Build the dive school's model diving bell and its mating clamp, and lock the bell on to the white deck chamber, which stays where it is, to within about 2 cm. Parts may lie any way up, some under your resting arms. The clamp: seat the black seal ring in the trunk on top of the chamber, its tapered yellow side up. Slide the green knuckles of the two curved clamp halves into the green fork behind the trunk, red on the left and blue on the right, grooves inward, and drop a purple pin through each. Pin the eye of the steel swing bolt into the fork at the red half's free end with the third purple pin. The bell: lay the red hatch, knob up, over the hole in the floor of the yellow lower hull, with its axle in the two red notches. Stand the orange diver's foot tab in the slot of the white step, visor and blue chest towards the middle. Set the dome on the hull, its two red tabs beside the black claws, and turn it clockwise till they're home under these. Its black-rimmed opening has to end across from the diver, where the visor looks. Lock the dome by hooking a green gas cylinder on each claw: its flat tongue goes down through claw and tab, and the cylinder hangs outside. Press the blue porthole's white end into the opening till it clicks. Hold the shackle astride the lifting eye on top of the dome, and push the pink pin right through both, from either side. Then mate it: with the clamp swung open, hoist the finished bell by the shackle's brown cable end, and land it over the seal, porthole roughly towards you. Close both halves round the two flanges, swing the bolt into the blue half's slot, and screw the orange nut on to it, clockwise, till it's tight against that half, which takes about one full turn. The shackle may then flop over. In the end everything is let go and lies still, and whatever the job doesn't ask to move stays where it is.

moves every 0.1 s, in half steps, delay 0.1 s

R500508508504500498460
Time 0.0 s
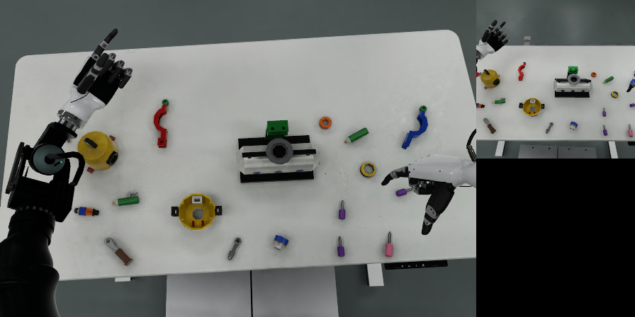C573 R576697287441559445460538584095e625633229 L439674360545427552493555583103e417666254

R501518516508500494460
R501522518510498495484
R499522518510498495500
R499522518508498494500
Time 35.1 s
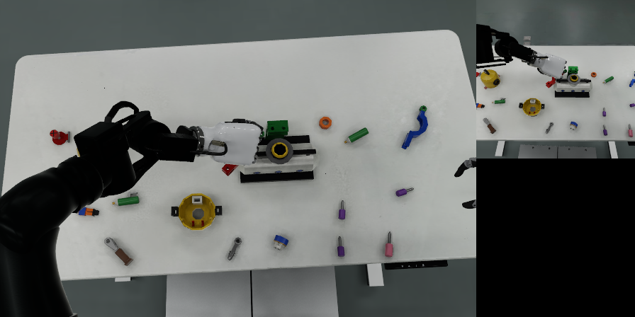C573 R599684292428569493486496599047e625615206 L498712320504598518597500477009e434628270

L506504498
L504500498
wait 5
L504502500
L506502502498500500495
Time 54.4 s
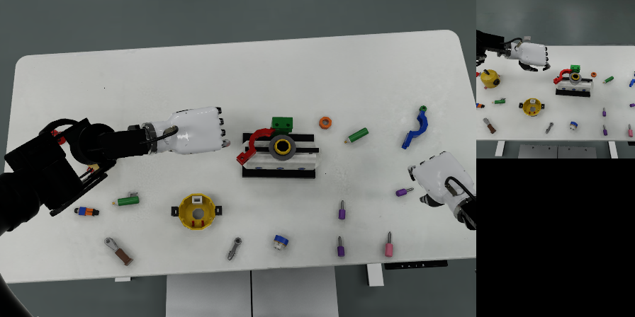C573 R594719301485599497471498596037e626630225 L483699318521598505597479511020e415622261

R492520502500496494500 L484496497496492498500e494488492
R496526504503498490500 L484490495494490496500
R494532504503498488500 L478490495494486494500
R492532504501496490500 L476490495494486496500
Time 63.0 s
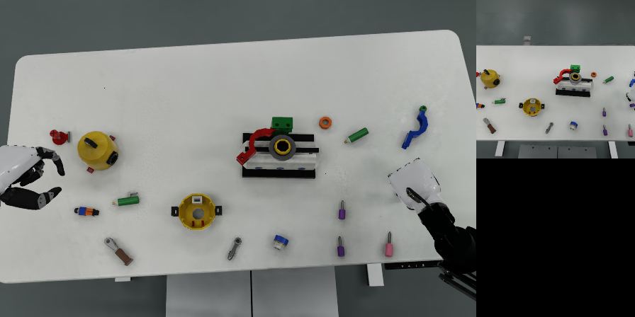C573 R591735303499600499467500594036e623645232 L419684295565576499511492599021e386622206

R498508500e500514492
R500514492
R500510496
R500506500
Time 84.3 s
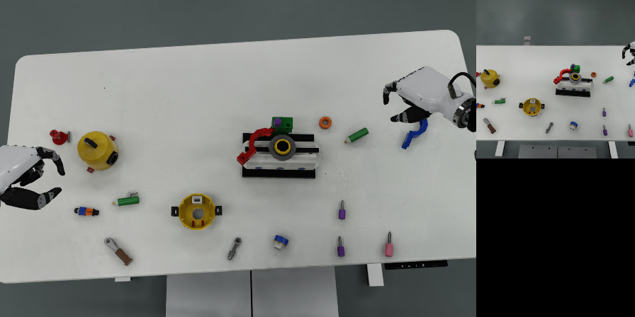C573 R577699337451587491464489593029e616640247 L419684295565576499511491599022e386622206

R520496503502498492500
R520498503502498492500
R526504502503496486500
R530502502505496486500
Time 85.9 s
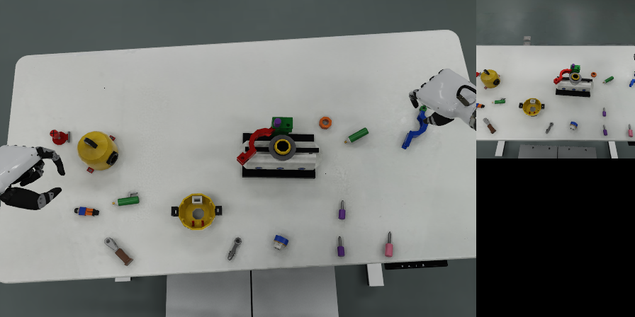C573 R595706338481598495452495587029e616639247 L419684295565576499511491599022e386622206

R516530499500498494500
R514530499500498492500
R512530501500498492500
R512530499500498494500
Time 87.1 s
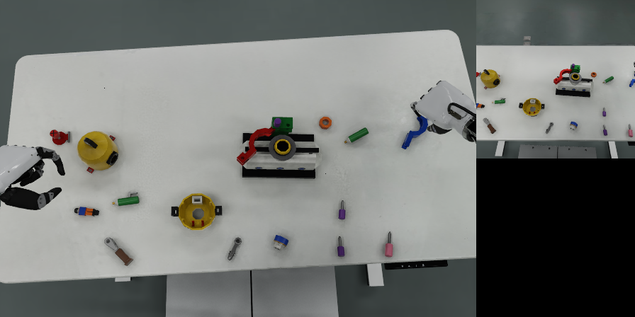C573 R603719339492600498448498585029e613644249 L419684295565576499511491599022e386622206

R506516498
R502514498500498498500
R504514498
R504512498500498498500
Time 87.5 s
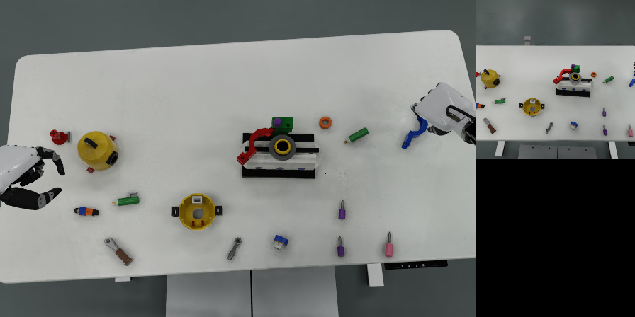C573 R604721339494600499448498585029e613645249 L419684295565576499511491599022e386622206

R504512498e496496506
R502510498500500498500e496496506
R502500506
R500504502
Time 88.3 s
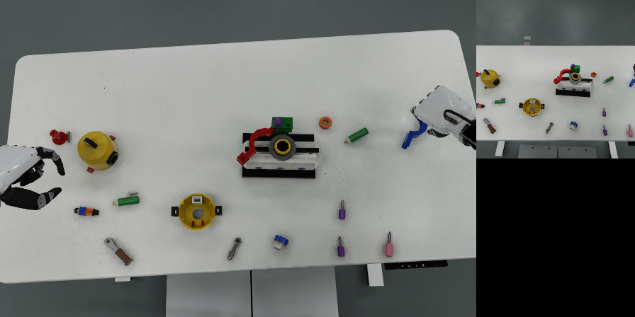C573 R605724339496600499447499585029e612646250 L419684295565576499511491599022e386622206

R504510498
R504510498498500498500
R502510498
R500508498
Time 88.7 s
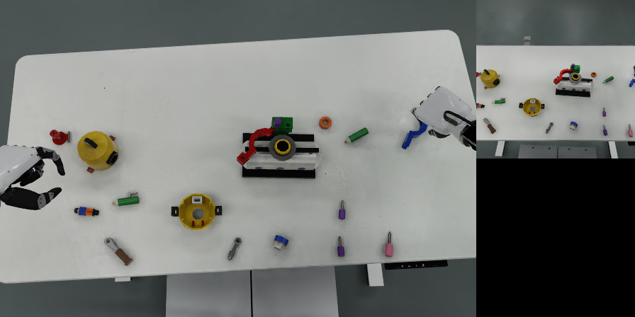C573 R606725339497600499446499584029e611646251 L419684295565576499511491599022e386622206

R500504498
R500504498
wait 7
R500508500502500498500
R502514500
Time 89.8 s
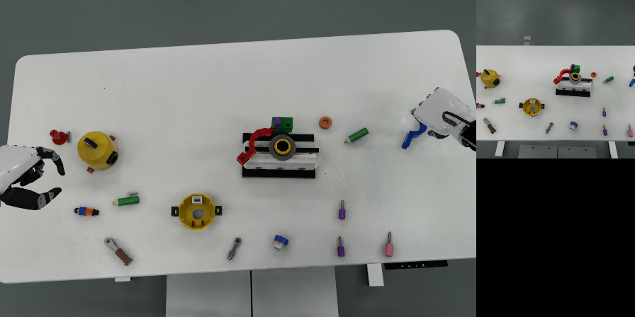C573 R606726339498600499446500584029e611647251 L419684295565576499511491599022e386622206

R500518498
R502518500
R502516500500500498500
R500512500
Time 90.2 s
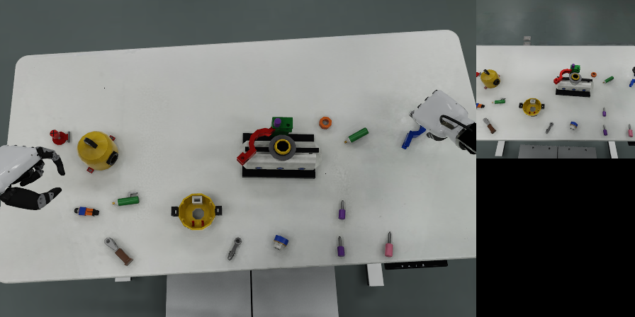C573 R606730339499600499446500584029e610649251 L419684295565576499511491599022e386622206

R500508502
R502510500
R502510500
R502510500
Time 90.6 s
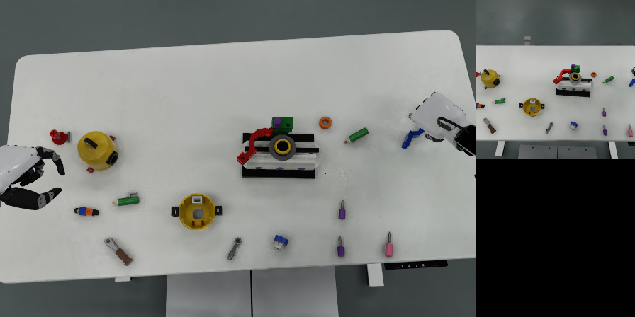C573 R606731339499600500446500584029e609650252 L419684295565576499511491599022e386622206

R500508500
R500508500
R500508500
R500508500500500498500
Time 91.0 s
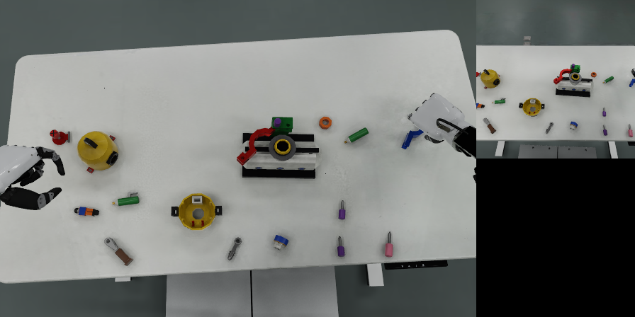C573 R607733339499600499446500584029e608652252 L419684295565576499511491599022e386622206

R500508500
R500504500
R500504500
R500506502
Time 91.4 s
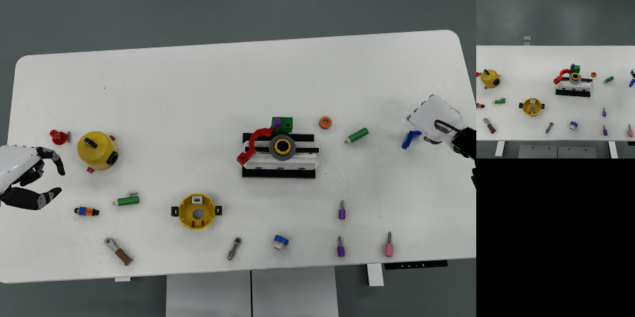C573 R607734339500600499446500584029e607652253 L419684295565576499511491599022e386622206

R500508502
R500508500
R500508500
R500504500
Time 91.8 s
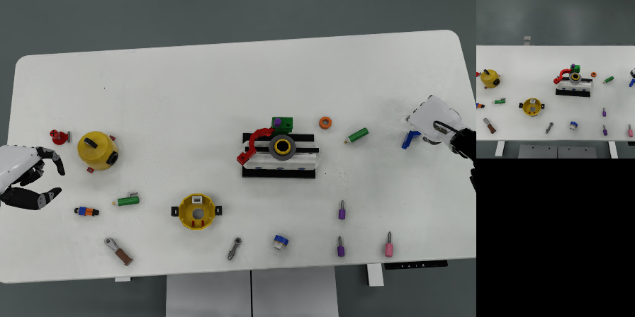C573 R607736339500600500446500584029e607653253 L419684295565576499511491599022e386622206

hold
hold
hold
hold
R500500500500500500469
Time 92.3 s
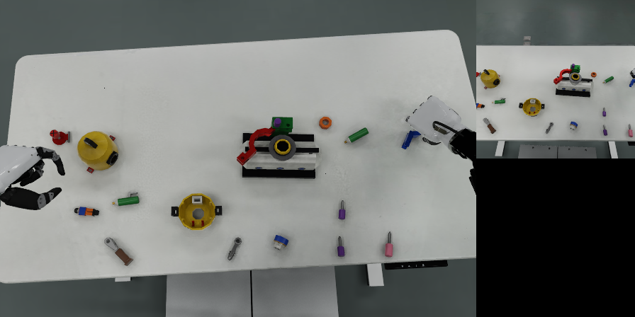C573 R607736339500600499446500584029e606654253 L419684295565576499511491599022e386622206

R500500500500500500469
R500500500500500500491
R500500500500500500495
R500500500500500500495
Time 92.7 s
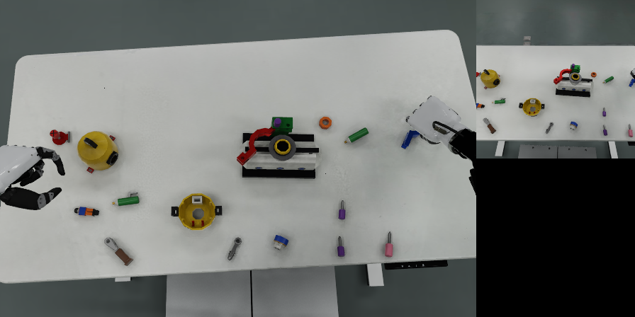C573 R607736339500600499446500584010e607653253 L419684295565576499511491599022e386622206

R500500500500500500495
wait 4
R500488500
R500476500
R504474504
R504472504
R502470502
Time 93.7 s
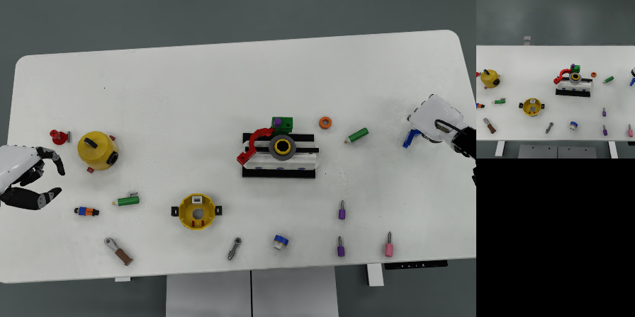C573 R606732338500600499446501584010e609651252 L419684295565576499511491599022e386622206

R504464504
R504468504
R502480504
R502490504
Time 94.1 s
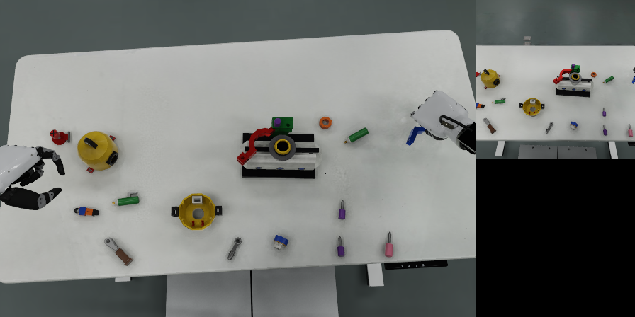C573 R606728338500600499446501584010e611648251 L419684295565576499511491599022e386622206

R502494504
R502496504
R502496504
R498496502
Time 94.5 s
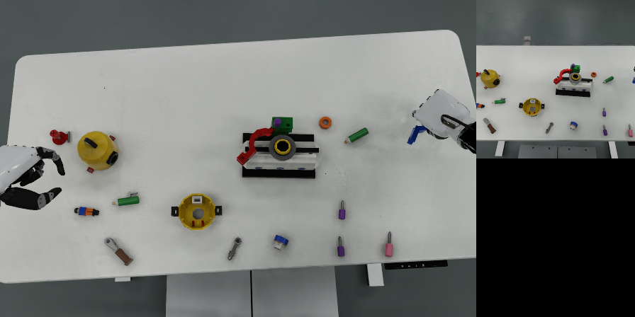C573 R607727339500600499446501584010e611647251 L419684295565576499511491599022e386622206

R498498502
hold
hold
hold
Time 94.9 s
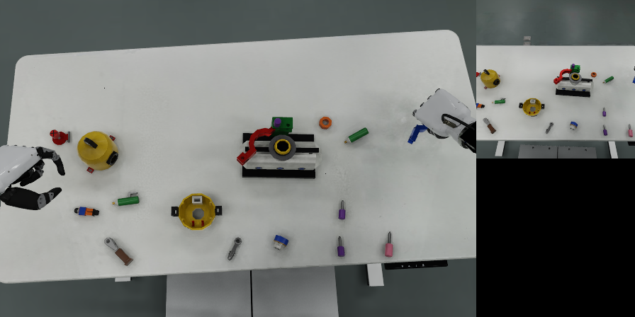C573 R607727339500600499446501584010e611647251 L419684295565576499511491599022e386622206

R486496497500494500495
R476494493500488500495
R475492490500486500495
R479492491500488500495
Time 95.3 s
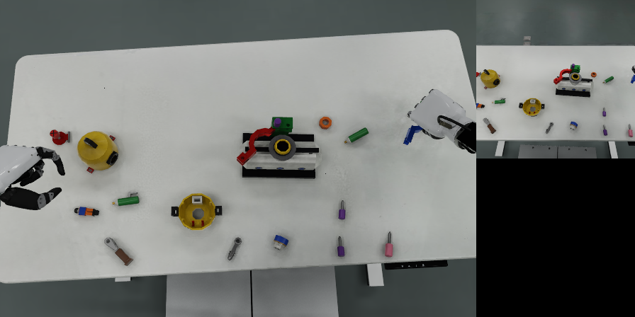C573 R603726338500600499442500581010e611646251 L419684295565576499511491599022e386622206

R477492491500488500495
R479492491500488498495
R479492491500488498495
R476492493500488500495
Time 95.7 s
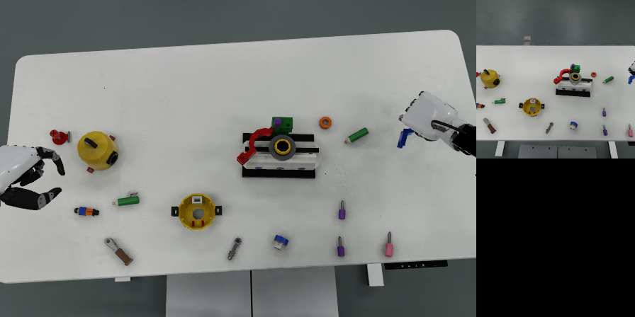C573 R598725336500600499435500576010e612645250 L419684295565576499511491599022e386622206

R477492491500488500495
R477492491500488498495
R477492491500488498495
R476492493500488500495
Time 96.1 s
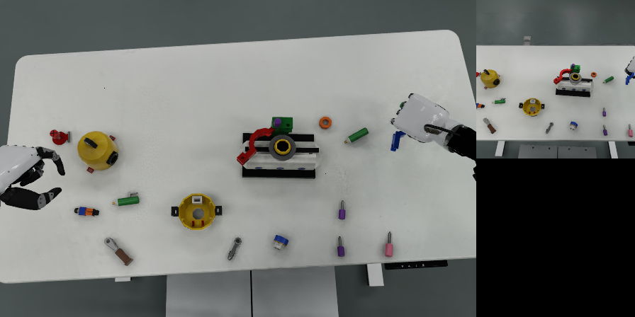C573 R592723334500600499428501569010e613643250 L419684295565576499511491599022e386622206

R479492491500488500495
R479492491500488500495e498480506
R477492491500488500495e498478508
R474482500504488500495
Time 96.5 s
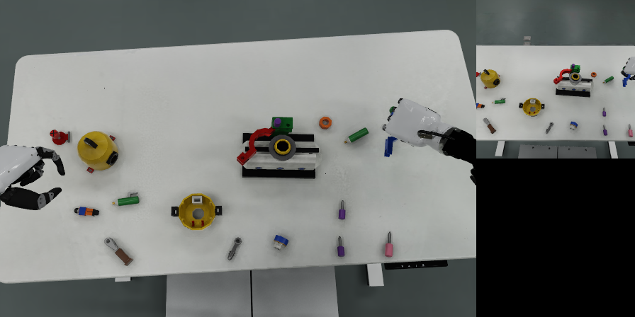C573 R588723332500600498423501563010e613641250 L419684295565576499511491599022e386622206

R472486496502488500495
R478492493500488498495
R476492493500488498495
R477492491500488500495
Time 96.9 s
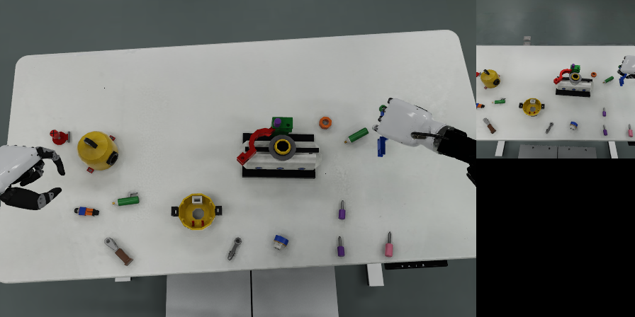C573 R582720331500600500417500556010e613639251 L419684295565576499511491599022e386622206

R475492490500488500495
R476492493500488500495
R475492490500488500495e493482510
R477494491500488498495e491480510
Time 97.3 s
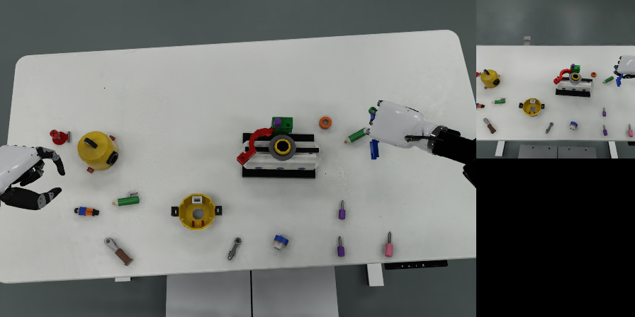C573 R577719328500600498412501548010e612637251 L419684295565576499511491599022e386622206

R472484500502488500495
R470488496502488500495
R473494490500486500495
R473492490500486500495
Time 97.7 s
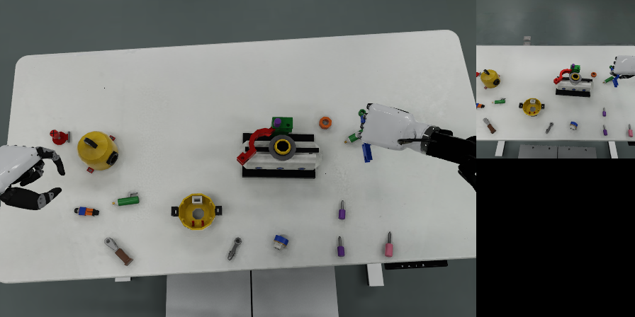C573 R571717327500600500408500540010e611635253 L419684295565576499511491599022e386622206

R474492492500488498495
R474492492500488500495e489484511
R474494492500488500495e487482511
R470486498504488500495
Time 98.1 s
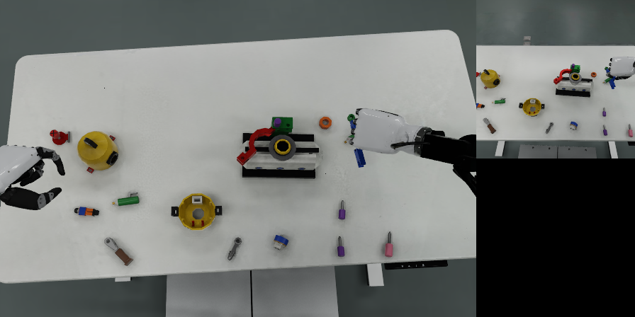C573 R567716325501600499406501533010e610633254 L419684295565576499511491599022e386622206

R468488496502488500495
R472492492500486500495
R473492490500486500495
R476494493500488500495
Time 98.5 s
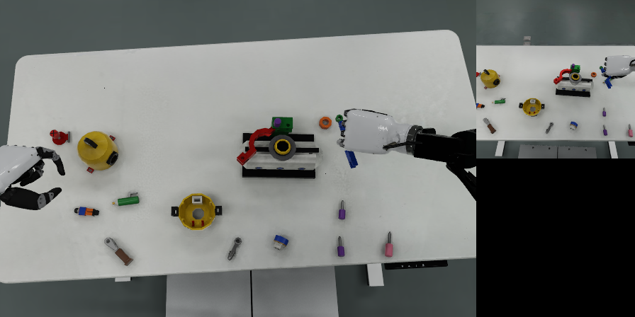C573 R560714324500600500403500524010e608632256 L419684295565576499511491599022e386622206

R474494492500488500495
R474492492500488498495e485486511
R472492492500488500495e485484511
R468486496502486500495
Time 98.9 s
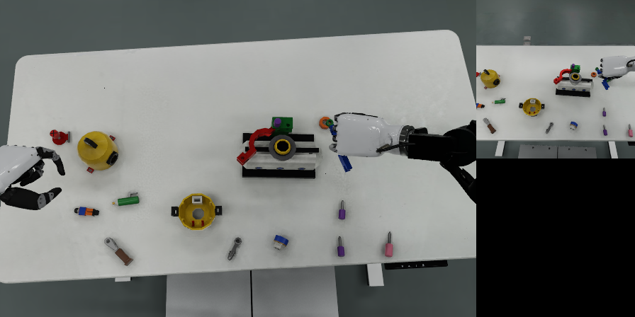C573 R556713322501600499401501516010e606631257 L419684295565576499511491599022e386622206

R472490494502486500495
R474494492502488500495
R484496495500494500495
R484498495500494500495
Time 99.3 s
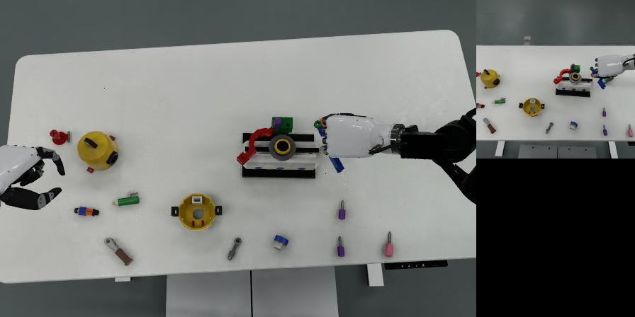C573 R551711321500600500400500508010e604629259 L419684295565576499511491599023e386622206

R484498497500492500495
R482498495500492498495
R484498497500494498495e485490509
R484498495500492500495
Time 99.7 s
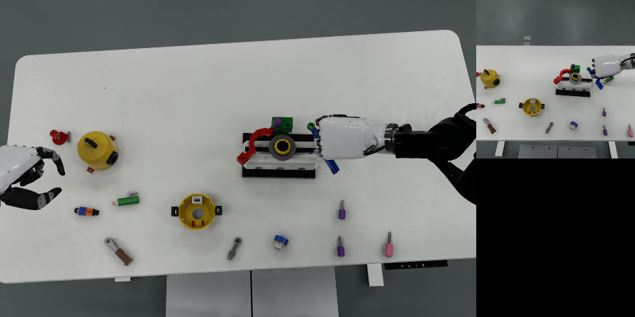C573 R548711320501600500400501503010e603629260 L419684295565576499511491599023e386622206

R482494501502492502495
R486498499
R490500497500496500495
R490500497
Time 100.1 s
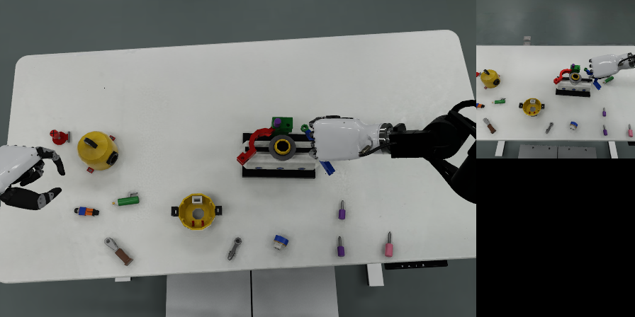C573 R545710319500600500400500499010e601628261 L419684295565576499511491599023e386622206

R492498498500496498495
R494502500
R496506500
R496508502
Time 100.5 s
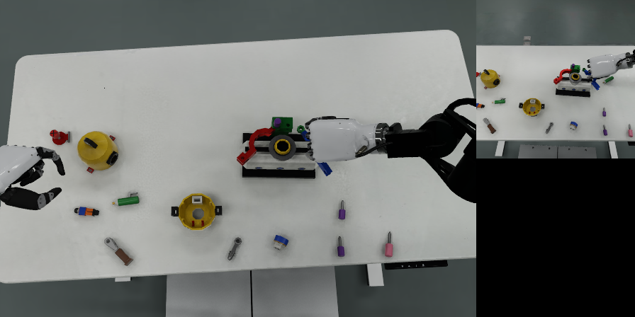C573 R543710319501600501400501497010e600628262 L419684295565576499511491599023e386622206

R498508500
R498508500500498500495
R498510500
R498510500
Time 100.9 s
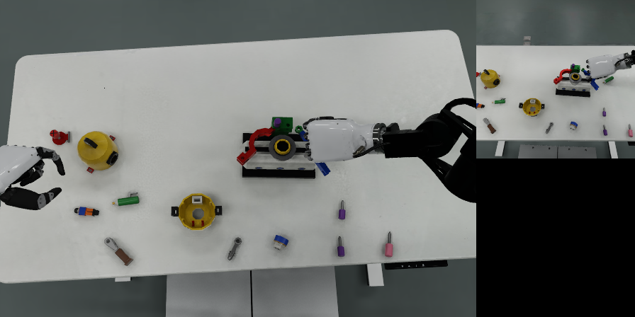C573 R542711319501600501400501496010e599629262 L419684295565576499511491599023e386622206

R498510500
R498508500
R496508500
R496508500
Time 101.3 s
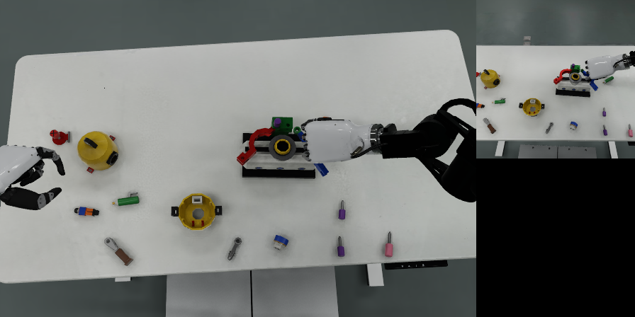C573 R542712319501600501400501496010e599630263 L419684295565576499511491599023e386622206

R500508500
R502506500
hold
hold
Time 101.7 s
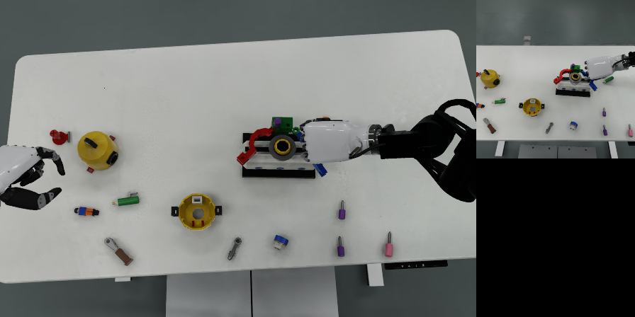C573 R541713319501600501400501496010e598630263 L419684295565576499511491599023e386622206

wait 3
R498500500498498500495
R498500502
R494500502
R494500502
R492500504
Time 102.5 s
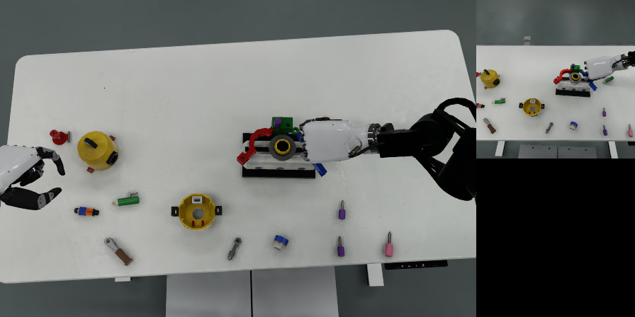C573 R541713319501600500400501495010e597631263 L419684295565576499511491599023e386622206

R492500506
R494498504
R496498502
hold
